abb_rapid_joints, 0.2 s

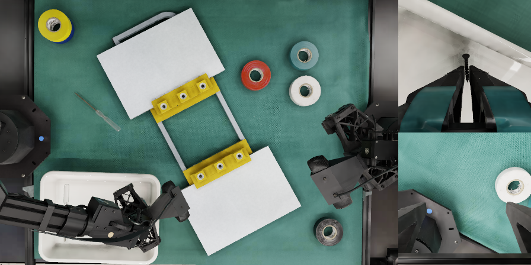R joints -1 -32 36 0 81 -35, 1 -267 220, -1 6 -100, 83 56 2, 70. L joints -28 17 23 -4 52 -52, -182 154 23, -4 6 -100, -88 -47 0, 4. Camera 33 20 884, -2 -2 -100, 2 -100 2
T_ROB_R: MoveAbsJ [-1.1,-31.8,36.0,0.4,81.4,-35.3], vmax, fine, tool0;
T_ROB_R: g_MoveTo 70.2;
T_ROB_L: MoveAbsJ [-27.6,17.5,22.7,-4.5,52.1,-52.5], vmax, fine, tool0;
T_ROB_L: g_MoveTo 4.1;

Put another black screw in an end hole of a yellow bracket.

T_ROB_R: g_MoveTo 69.7;
T_ROB_L: MoveAbsJ [-27.3,12.8,21.5,-4.2,57.0,-52.2], vmax, fine, tool0;
T_ROB_L: g_MoveTo 0.0;
